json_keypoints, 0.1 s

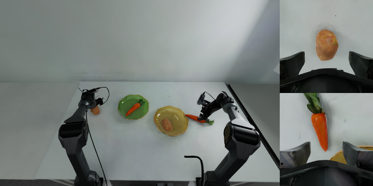R 390 -367 95, 17 17 -97, -83 56 -5, 64. L 462 392 94, 35 20 -91, -51 86 -1, 91. Camera -89 42 851, 67 1 -74, 1 -100 -1
{"right": {"points": [369.2, -387.1, 211.0, 424.7, -390.2, 96.6, 354.9, -343.0, 92.5]}, "left": {"points": [419.8, 368.5, 203.7, 433.9, 439.7, 93.3, 490.7, 344.9, 94.8]}}

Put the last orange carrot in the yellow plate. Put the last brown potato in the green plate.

{"right": {"points": [365.9, -397.5, 211.4, 423.5, -400.6, 97.8, 349.6, -358.1, 91.4]}, "left": {"points": [419.8, 368.3, 203.7, 433.6, 440.0, 93.3, 491.1, 344.2, 94.8]}}
